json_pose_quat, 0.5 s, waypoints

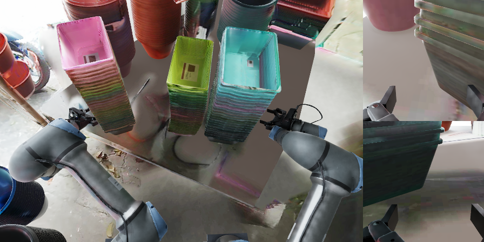R 686 -522 83, 58 73 -36, 78 -63 0, 88. L 754 459 60, 78 -45 -44, -49 -87 1, 87. Camera 71 0 1188, 47 -3 -88, -4 -100 2
{"right": {"position": [0.686, -0.522, 0.083], "rotation": [0.245, -0.744, -0.356, -0.509], "gripper": 0.088}, "left": {"position": [0.754, 0.459, 0.060], "rotation": [0.139, 0.822, -0.214, 0.509], "gripper": 0.087}}

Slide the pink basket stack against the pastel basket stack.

{"right": {"rotation": [0.242, -0.746, -0.350, -0.512]}, "left": {"position": [0.762, 0.450, 0.068], "rotation": [0.150, 0.814, -0.234, 0.510]}}
